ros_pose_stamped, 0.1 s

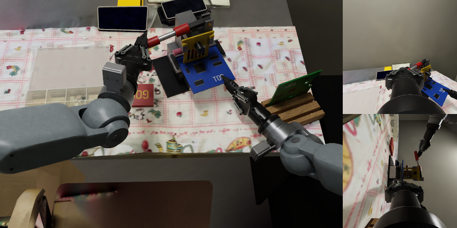R 640 -173 82, 84 54 1, -1 0 100, 4. L 706 38 206, 94 -30 -17, -30 -95 0, 2. Camera 111 13 876, 47 -3 -88, -7 -100 0
right_pose: {position: {x: 0.6400, y: -0.1733, z: 0.0817}, orientation: {x: 0.339, y: 0.618, z: 0.621, w: 0.342}}
right_gripper: {position: 0.0039}
left_pose: {position: {x: 0.7063, y: 0.0380, z: 0.2057}, orientation: {x: 0.756, y: -0.118, z: 0.636, w: 0.099}}
left_gripper: {position: 0.0024}

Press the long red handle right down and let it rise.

right_pose: {position: {x: 0.6400, y: -0.1734, z: 0.0817}, orientation: {x: 0.339, y: 0.618, z: 0.621, w: 0.342}}
right_gripper: {position: 0.0000}
left_pose: {position: {x: 0.7051, y: 0.0378, z: 0.2412}, orientation: {x: 0.754, y: -0.116, z: 0.639, w: 0.101}}
left_gripper: {position: 0.0030}
